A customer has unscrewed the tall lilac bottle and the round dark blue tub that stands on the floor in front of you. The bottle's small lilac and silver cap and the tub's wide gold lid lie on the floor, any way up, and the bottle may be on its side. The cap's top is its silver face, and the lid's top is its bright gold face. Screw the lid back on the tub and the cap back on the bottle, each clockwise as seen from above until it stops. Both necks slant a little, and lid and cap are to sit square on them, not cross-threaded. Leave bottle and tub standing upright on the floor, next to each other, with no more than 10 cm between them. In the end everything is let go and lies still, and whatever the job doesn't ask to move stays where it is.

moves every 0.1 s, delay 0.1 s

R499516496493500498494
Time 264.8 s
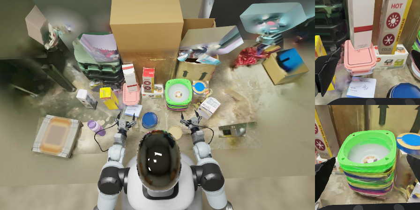C570 R542806351482529594598504517092e576774194 L438802350510530595599502489093e420774188

R498531492486499497494
R497543489480498496488
R497549488476499495490e516511524
R496554487474499494485e515517533
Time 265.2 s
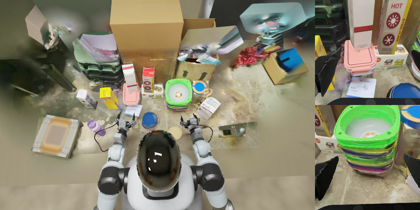C570 R542822346484554582598504517082e582776200 L438802350510530595599502489093e420774188

R495557487474497493489
R496560486473498494484
R502569482469496490488e599469621
R504576478466495488484e568470626
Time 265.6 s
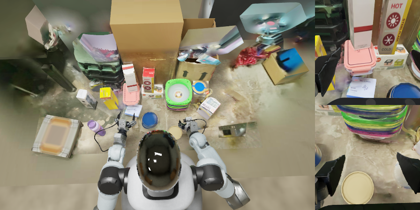C570 R537842341484579559598506518065e600775227 L438802350510530595599502489093e420774188

R511578478465496487488e539473624
R515574482467497487485e515477613
R515566488471497488489e495481600
R511551495479498491488
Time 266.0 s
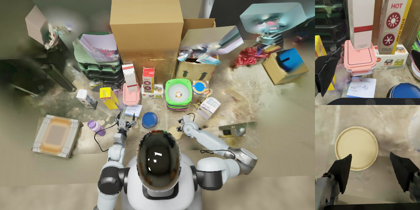C570 R537871331495599513598503521047e610767269 L438802350510530595599502489093e420774188

R507543495483498493492
R505525497490499495495e487490540
R506508503498499497500e495494517
R503501502
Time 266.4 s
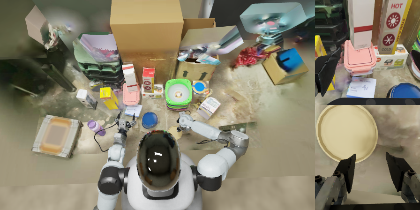C570 R539879330500600502597500522041e606764285 L438802350510530595599502489093e420774188

R501501500
hold
hold
R503511501500500500494
R504521503500500500494
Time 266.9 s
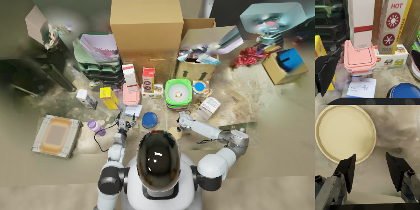C570 R539881331499600502597500523040e605764286 L438802350510530595599502489093e420774188

R505531503499501499490
R505535503499501499492e487501517
R505530502500501499494e489497519
R508522503
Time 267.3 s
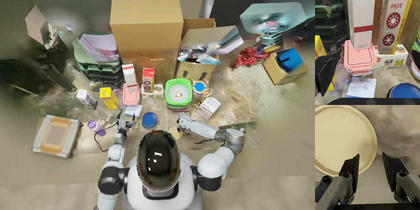C570 R540893332499600502598500522030e601766289 L438802350510530595599502489093e420774188

R503519502
R501519501
R501512499499500500471e494497511
R502505499499500500471e498494510
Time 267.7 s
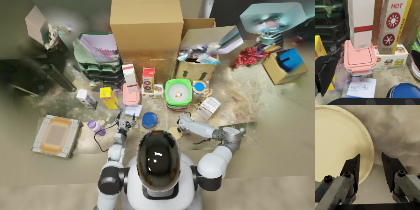C570 R540899332499600501598500522021e598766292 L438802350510530595599502489093e420774188

R502500503501499500480
hold
hold
hold
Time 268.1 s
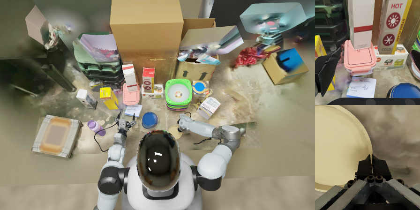C570 R541899332500600502597500522001e599764294 L438802350510530595599502489093e420774188

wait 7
R500490499
R500480500
R498473503502500500499
R495470506504500501499e513478507 Le486496502
R491467504507499503499e517476505 Le484496503
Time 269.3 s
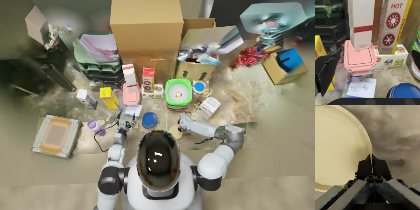C570 R541891332499600504598500521001e603760293 L438802350509530595599502490093e419774188

R492465506511498503499
R488464504515498504499 L508502497498506500500
R484463504518498506499 L515503495496512500500
R482463501519498507499 L519504493494517500500
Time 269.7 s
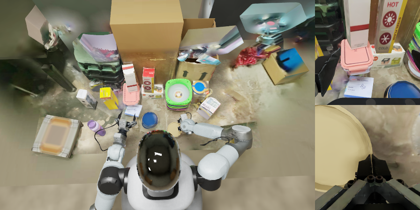C570 R537875337492595529597500524001e612753289 L443803348521534592597500478093e409772191

R483463501520498507499 L523504492492520500500
R482463501520498507499 L523503492492521501500
R483463501520499506499 L523503492493521501500
R484464502520499506499 L523504492493521501500
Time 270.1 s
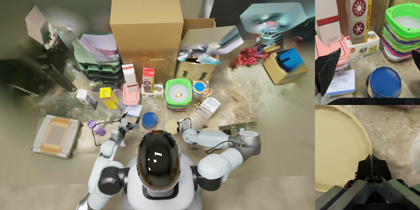C570 R531862339485583554597501526001e618750282 L453805344544542579588497452093e396769198

R484465501520498507499e507503480 L523505492493521501500
R486465502520498506499e505506481 L523505492492521500500
R487466503520499506499 L523507491492521500500e463488547
R486465505520499507499 L522507493493521501500e465487551
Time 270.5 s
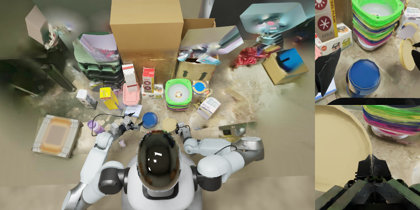C570 R525846342475561576595502530001e620752276 L463806341566550557569490429093e383766213

R487467503520499506499 L523508491492521501500
R488469503519499505499 L523507492492521501500
R488471504518499505499 L523506492492521500500
R491477504515500504499 L518506495493518501500e492496550
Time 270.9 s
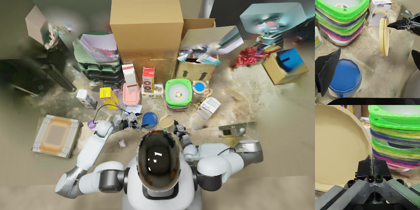C570 R519832343469534589595501532001e619755273 L474808336579554528544481412093e374764233

R493482503512500504499e494513491 L514506496494515501500e494495544
R496491502506500502499e497508492 L506504498497508501500
R501499503 L501503500
R501499503 L500502499
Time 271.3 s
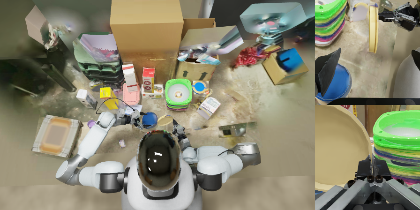C570 R517827344468524592595501533001e618758271 L477809335582556514532477408093e373763245

R500500502
R500500502
R500500502
R501500502
R501500502
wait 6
L502505500501499496494
L505510499502497491494
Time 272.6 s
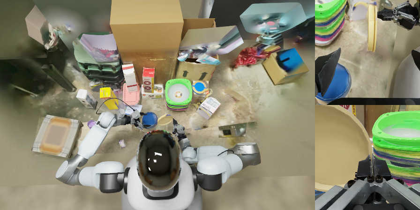C570 R517827344468524592595501532001e618758271 L478810335582555515532477408092e374764243

L508517498503496486485
L510520499505495484487
L510525498505494482479
L510525498505494481485
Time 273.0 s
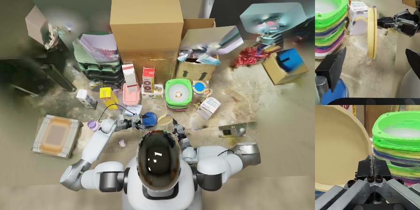C570 R517827344468524592595501532001e618758271 L482817334591533524532478408074e380771237

L511524499504495483480
L513521500503495485486
L514516502503496488482
L515513503502497491488
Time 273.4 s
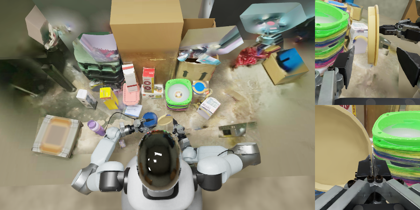C570 R517827344468524592595501532001e618758271 L488824334594511531533477409053e390780233

L516508505502498492484
L517505506502498492489
L510504504501499496460
L503501501500500499461
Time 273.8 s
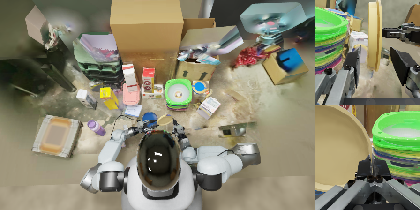C570 R517827344468524592595501532001e618758271 L494827336594502534533475409022e398785234

L499498502501500500472
L499498501501500500486
L500499501501500500486
L500499501500500499486
L500498501
L500498501
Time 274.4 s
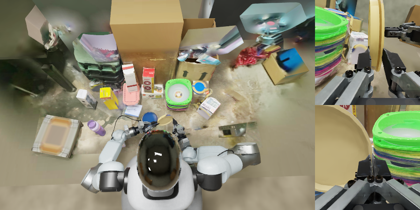C570 R517827344468524592595501533001e618758271 L494828336594502534533475409016e398786234

L500498501
L500498501
L500498501
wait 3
R500500500500500500525
R500500500500500500525
R500500500500500500521
R500500500500500500508
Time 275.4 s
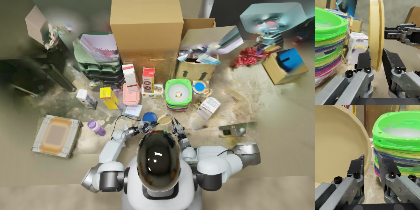C570 R517827344468524592595501532024e618758271 L494827336594501534533475409016e398786234

hold
hold
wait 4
R503497490
R506495480
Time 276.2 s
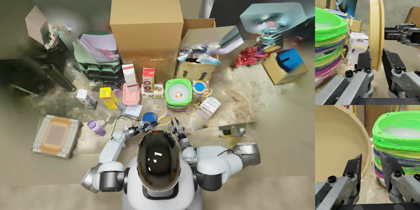C570 R518827344469523592595500532025e619757270 L494827336594501534533475409016e398786234

R506496475499495499505 L496501500505500504490
R504496476497491498505 L492501500509500508490
R503498489497488496510 L487501499513499511490
R498500500497486496508 L484502499516499513490
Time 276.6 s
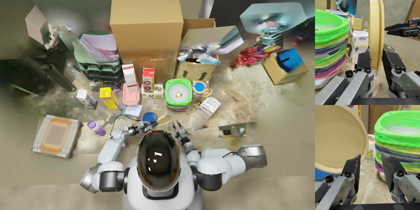C570 R520826335459527587590499543030e624750267 L491828337593507535535490407016e396784233

R498501507497486495511 L483502498517499514490
R498501507497485495508e511476496 L482502500518499514490
R497501507497485495511e509480496 L483503499518499514490
R498502509497486495508 L483505499518499514490
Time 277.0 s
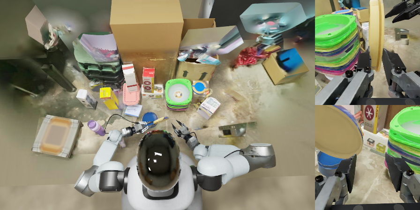C570 R519828337442536573577495563044e628740267 L483829337590518540535526410016e391780228

R495502510497486495511 L482506498518499513490
R494503510498486495508 L482507499519499512490
R492504510498486495511 L482509499519498512490
R491506509497486495507 L481511499519498512490
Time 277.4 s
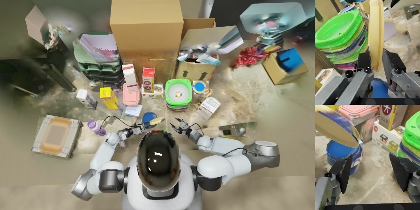C570 R516830339432543560564494577053e629736269 L477832337586522546530553420016e390778224

R488505510497486495511 L482511499520498511490
R485505510498486495508 L482512500520498511490
R483506510498486496512 L481516499519498510490
R483507509497486496508 L481517499519498510490e488491501
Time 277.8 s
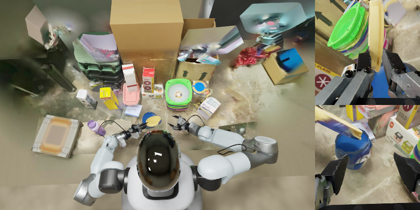C570 R510833342424551540544494590067e626736276 L469836337581519556519581445016e393778218

R482508509497486495511 L481520496519499511490
R480507510497486495508 L482520497520499510490
R478508509497485495511e484514525 L481521498520498509490e499501506
R478508510498485495508e481515526 L479523499520497509490e493499514
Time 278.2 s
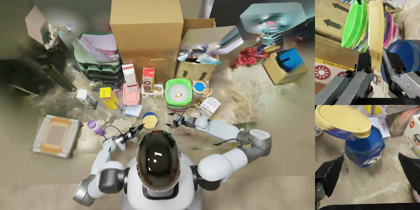C570 R502837344422558521523497597078e620740286 L463842337577512563508596473016e392778220

R477509510498486496511 L480523498520499509490
R477510509497486496508 L482524497519499509490
R479510509497487495510 L484521499515499508490
R482510508498488495506 L487518499512499506490e499504516
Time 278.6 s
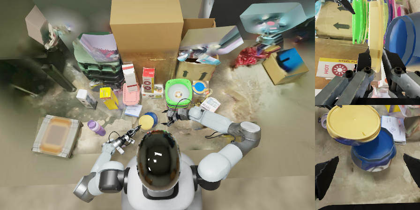C570 R493840347423564503504500600089e613744296 L457849336576503565497600499016e392780225

R490506505499494497500 L491510500506499503490e497501511
R498503502 L495508498
R501502499 L497503499
L498502499
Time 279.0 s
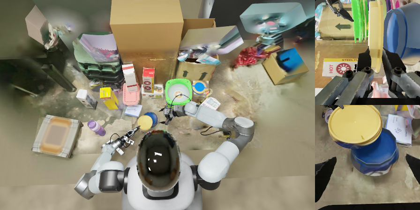C570 R491841348424565501501500600091e609745300 L455851336575502566495600502016e392780227

L498502499
L498502499
L498502499
L498502500
L498502500
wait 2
L505502508500501502490
L512503516
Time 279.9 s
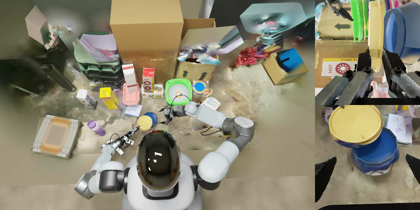C570 R492841348424565500501500600091e609745300 L456852338576504565493600502016e393781229

L518502523499502502490
L521504524498503502490
L516505521
L512507516500501501490
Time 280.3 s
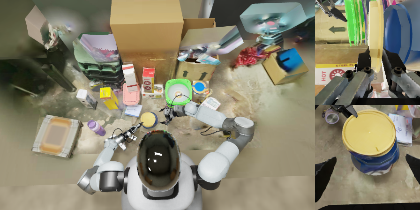C570 R492841348424565500501500600091e609745300 L462852346577506563491600501016e395783235

L507512507e503503515
L504513504e502502514
L499510500
L496507498
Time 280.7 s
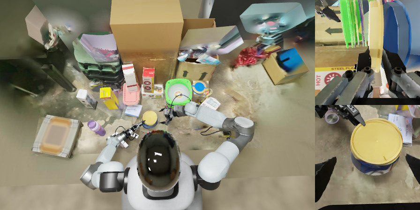C570 R492841348424565500501500600091e609745300 L464857348578507562490600501016e396785239

L495503497
L495502497
L497501498
L498501499
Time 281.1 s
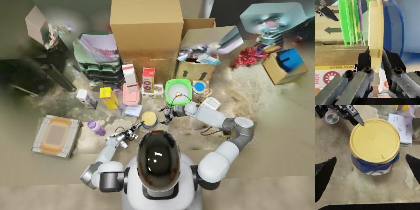C570 R492841348424565500501500600091e609745300 L463857347578507562491600501016e396785240

L498501499
L498501499
L498501499
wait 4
L500500500500500500514
L500500500500500500508
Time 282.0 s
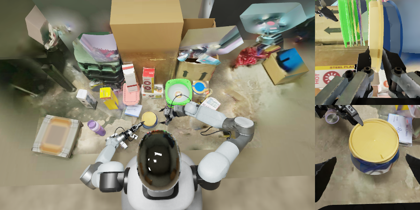C570 R491841348424565500501500600091e609745300 L463858347578507562490600501016e396785240

L500500500500500500506
hold
hold
hold
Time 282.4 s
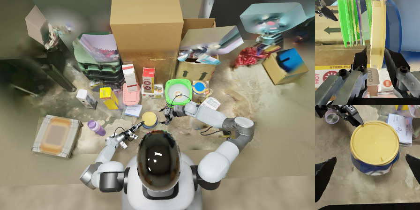C570 R491841348424565500501500600091e609745300 L462858347578507563490600501023e396785240

hold
L501501500
L498502499
L496503497
L494503496
L493504495
L490503493
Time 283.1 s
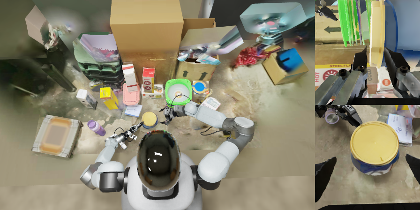C570 R491841348424565500501500600091e609745300 L460859345578507563491600501023e395784239

L488503492
L486500491497499500509
L486498490495497499509e485488489
L492497493489494498513e485487481
